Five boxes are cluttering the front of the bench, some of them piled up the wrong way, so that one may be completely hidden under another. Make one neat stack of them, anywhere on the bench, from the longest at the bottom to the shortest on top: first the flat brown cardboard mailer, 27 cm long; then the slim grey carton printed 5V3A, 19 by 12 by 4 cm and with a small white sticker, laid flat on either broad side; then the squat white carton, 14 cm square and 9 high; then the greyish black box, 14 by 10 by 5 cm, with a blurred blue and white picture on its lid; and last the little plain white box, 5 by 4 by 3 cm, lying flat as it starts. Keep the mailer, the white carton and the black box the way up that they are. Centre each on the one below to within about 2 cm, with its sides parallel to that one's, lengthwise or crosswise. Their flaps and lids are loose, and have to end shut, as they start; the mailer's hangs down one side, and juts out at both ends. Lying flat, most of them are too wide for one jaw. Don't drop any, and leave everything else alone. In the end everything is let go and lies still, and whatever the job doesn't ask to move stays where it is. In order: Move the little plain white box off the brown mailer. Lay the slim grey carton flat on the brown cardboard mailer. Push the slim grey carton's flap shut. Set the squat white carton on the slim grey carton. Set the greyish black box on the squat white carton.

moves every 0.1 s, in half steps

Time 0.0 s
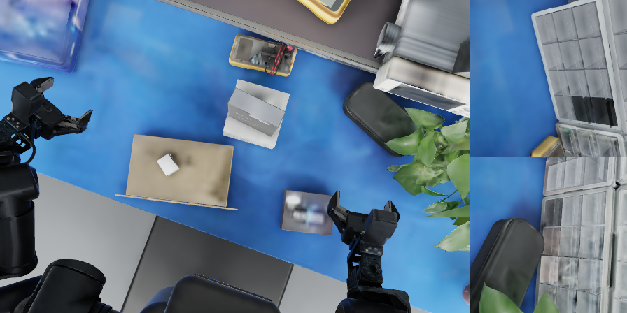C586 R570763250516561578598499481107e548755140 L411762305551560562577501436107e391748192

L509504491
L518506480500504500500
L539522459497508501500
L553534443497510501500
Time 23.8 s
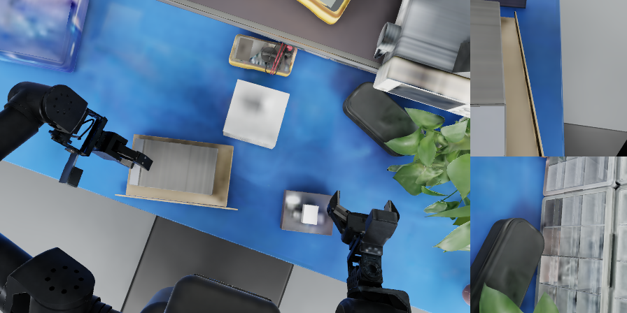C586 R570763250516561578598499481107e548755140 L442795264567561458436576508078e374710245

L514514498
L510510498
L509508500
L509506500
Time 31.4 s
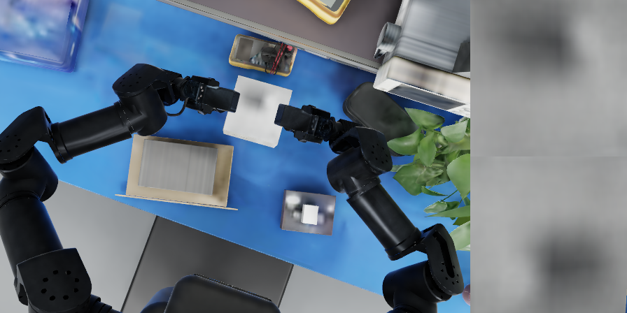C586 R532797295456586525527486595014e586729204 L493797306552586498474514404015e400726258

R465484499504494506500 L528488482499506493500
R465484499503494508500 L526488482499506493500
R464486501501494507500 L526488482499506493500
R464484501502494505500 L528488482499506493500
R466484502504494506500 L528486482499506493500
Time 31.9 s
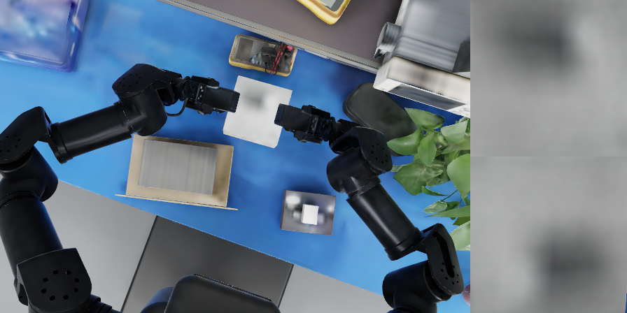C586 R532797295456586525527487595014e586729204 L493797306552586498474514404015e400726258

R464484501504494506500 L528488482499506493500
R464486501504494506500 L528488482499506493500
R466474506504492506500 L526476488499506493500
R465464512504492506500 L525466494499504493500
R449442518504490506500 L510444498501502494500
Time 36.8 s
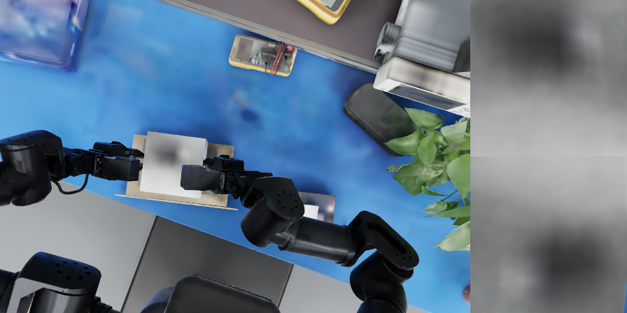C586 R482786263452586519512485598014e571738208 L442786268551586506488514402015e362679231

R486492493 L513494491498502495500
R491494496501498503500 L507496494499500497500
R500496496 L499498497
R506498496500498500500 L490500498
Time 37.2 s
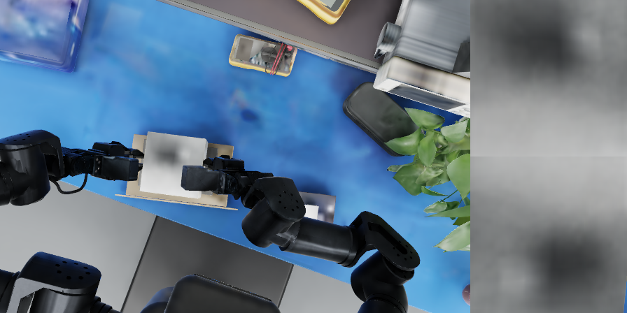C586 R482786263452586519512485598014e572738207 L442786268552585506488514402015e362679231

R518494495 L479492501500500500500
R529488496 L472486502
R545486493503502499500 L479464501
R559484488 L490444498
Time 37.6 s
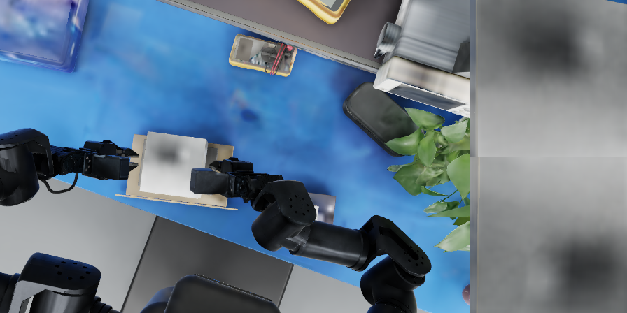C586 R488784261452586519511485598014e578736204 L438780268553585505489513402015e362672229

R576492479503502499500 L522432491
R588498473504502500500 L547428485
R594508469504502500500 L579442473
R597512468504502497500 L597460468
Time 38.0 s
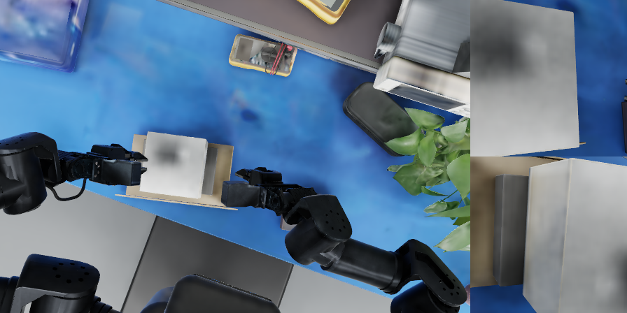C586 R502783256452585522511481598014e590732194 L446770265551586506490513401015e362667227

R594514469504502497500 L610476463
R589514471 L612486464
R587516470503502499500 L610496463503502499500
R587516470505502498500 L612500464
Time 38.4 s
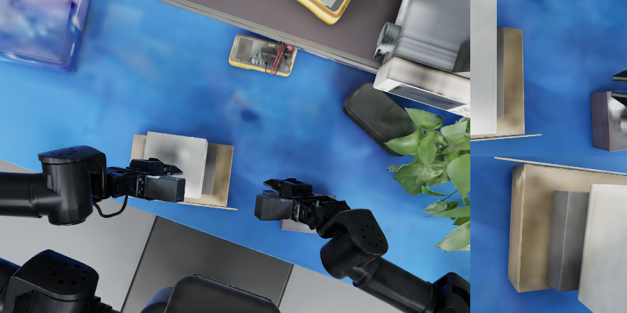C586 R522786250452584525511478597014e602723177 L468769257549587506490513401015e368698239

R590518469 L616506464501502494500
R593522467502502496500 L617512462501502494500e631674546
R599524469504502497500 L614528459e646652529
R599524467504502497500 L618534456
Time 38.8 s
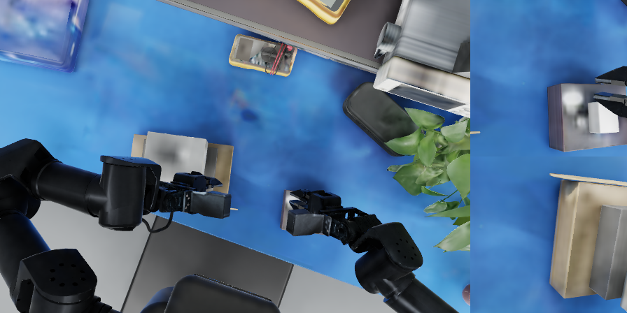C586 R536789245451583527510475596014e609714164 L488772251551586508490515402015e390729247

R604528467 L609548456
R602528466504502497500 L603558465
R602528466 L592572459
R601530464504502497500 L585580460e574520506
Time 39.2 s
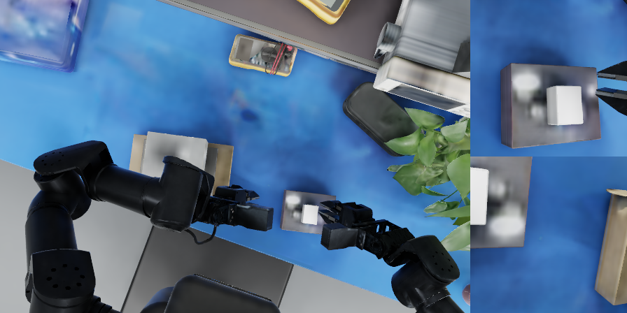C586 R557794238452582530510471595014e611703155 L513785243553585507490514402015e413742249

R589528471 L565580466e556504513
R579528473502502496500 L550576479
R553518481 L531556486
R537512487 L516540485
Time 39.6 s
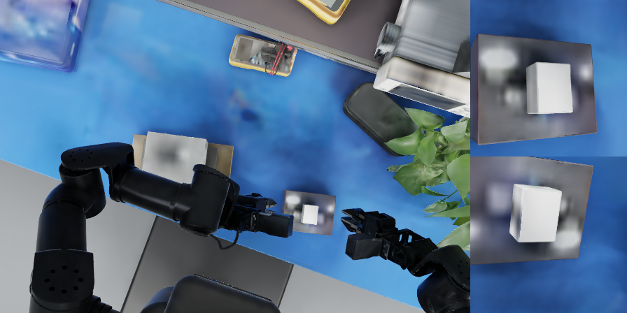C586 R570798234453582532510469595014e612699152 L522798239552585507489514402015e421743250

R516506494 L505520494
R508502497 L500508496e506494507
Le505494509
L498502504
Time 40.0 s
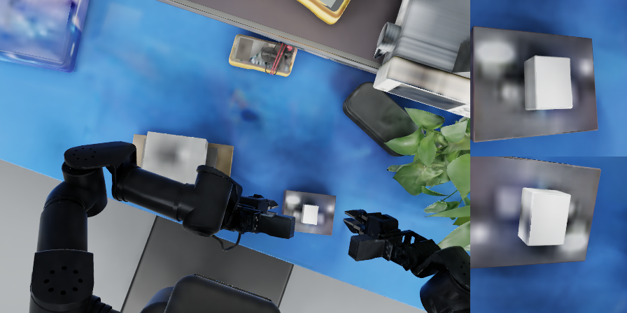C586 R572799233453582532510470595014e612699151 L523799238552585506489514402015e422742251

L496502503
L497502501
hold
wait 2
R502510501 L498512499
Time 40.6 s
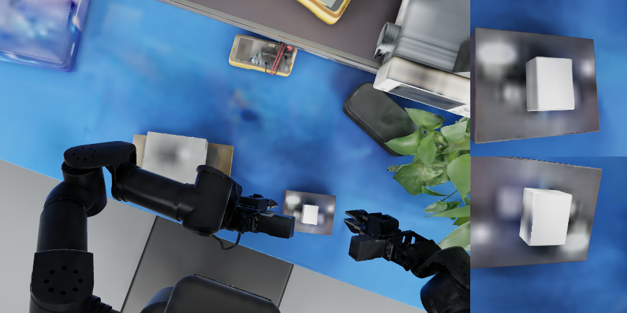C586 R572799233453583532511469595014e612699151 L523799238552585506489514402015e422742251

R500522500 L501522498
R496544498500502500500 L504542497499502502500
R493560497 L509556495
R490566493 L509560495
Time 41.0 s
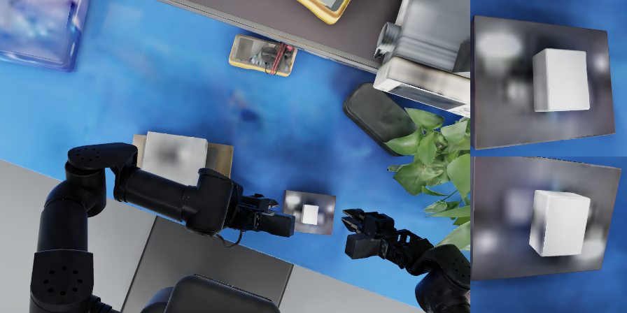C586 R572806233454582533511468594014e611704153 L524807238552585506489514402015e423743251

R488562497 L507560494
R486548498 L509546495
R480536500 L512534494
R478520501 L519514493
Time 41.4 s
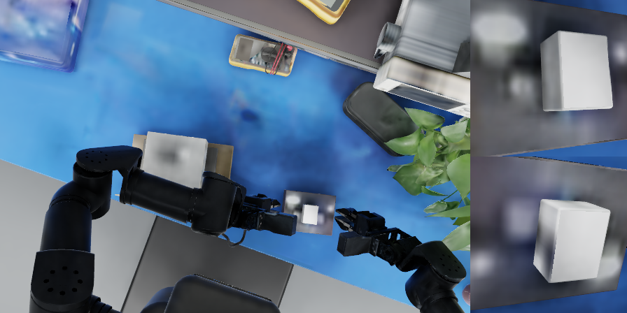C586 R569816233454582533511469594014e609711155 L527816238551586506488514402015e425744249

R474510499500500504500 L520502494
R472502498502498505500 L519494493500500496500
R472500498499496506500 L518488495499500493500
R468498498499496506500 L517488497
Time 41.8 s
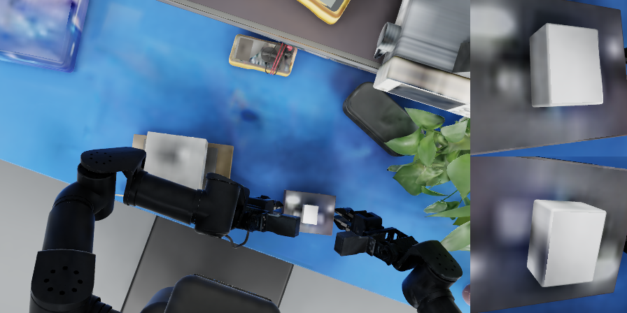C586 R568817233453582533511468594014e608712155 L528817237552585506488514402015e427745249

R463498498501496507500 L520486496
R466498497501498507500 L522486495
R466498497501498507500 L522488495
R466486497499496506500 L520476496499502493500
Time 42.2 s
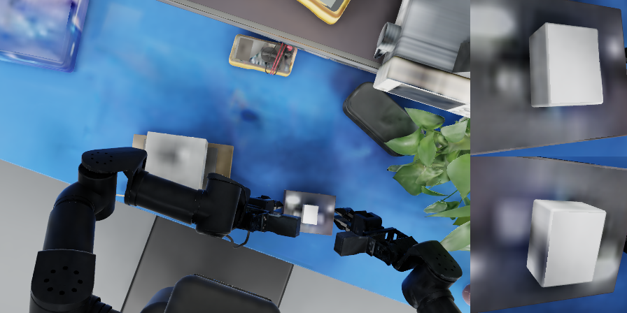C586 R568817233454582533511468594014e609712155 L528817237551586506488514402015e427744249

R466474497498496508500 L518462495499502493500
R465450499500496509500 L519440498499500493500
R470432503503496508500 L526422501500500491500
R470440503504496506500 L528428502500500491500
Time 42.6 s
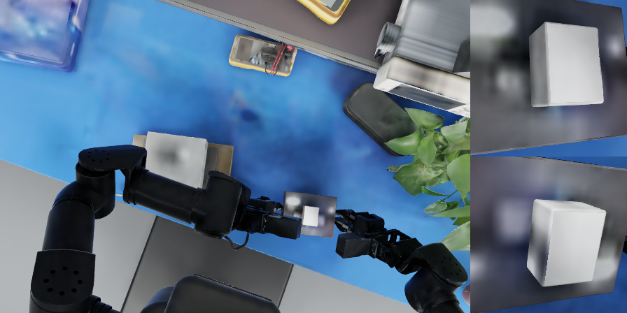C586 R567809233453582532511469594014e610707153 L528809237551586505488513402015e427744250

R468454503502496505500 L526442501502500492500
R469472501501496507500 L525460499500500491500
R469484501501496507500 L528472498500500491500
R465490499501496507500 L526478497500500491500
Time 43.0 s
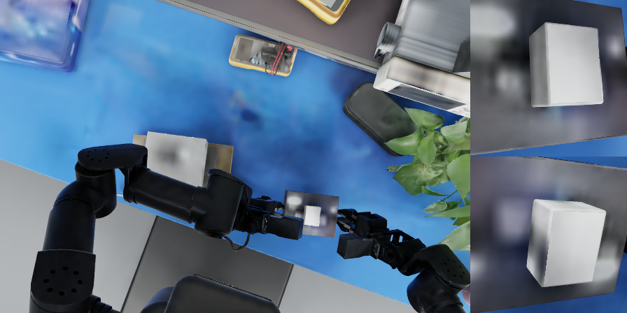C586 R568805233454583533511469594014e611704152 L528805237551586506488514402015e428743250

R465490499500496509500 L526480497500500491500
R465490499502496510500 L526480497500500491500
R465490499502496510500 L526480497500500491500
R465490499500496509500 L526480497499500493500
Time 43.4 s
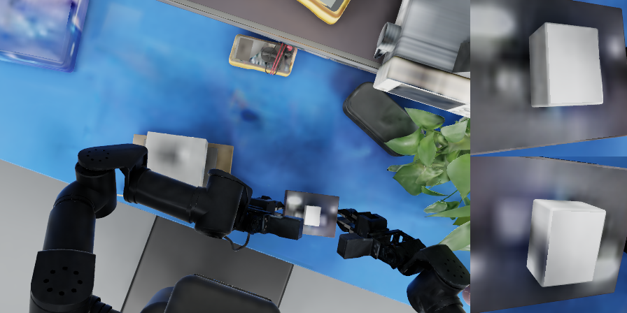C586 R568805233454583533512469594014e611704152 L528805237550586506488514402015e428743250

R465490499500496509500 L524480496499500493500
R464490501503496508500 L526478497500500491500
R464490501503496508500 L526478497500500491500
R465490499500496509500 L526478497500500491500
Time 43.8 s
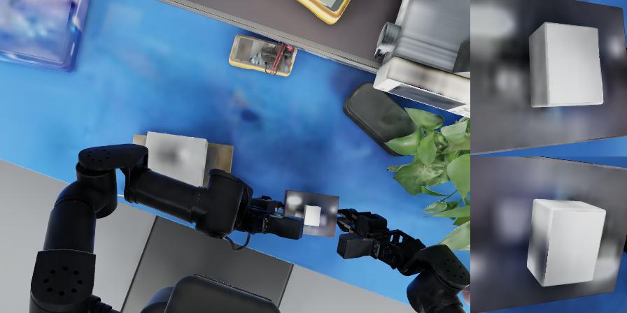C586 R568805233454582533512469594014e611704152 L528805237550586506488514402015e428743250

R465490499500496509500 L524478496498500490500
R460480501501496507500 L519470498498500490500
R452470504501494507500 L512460499500500491500
R435448511503494508500 L495440506500502491500
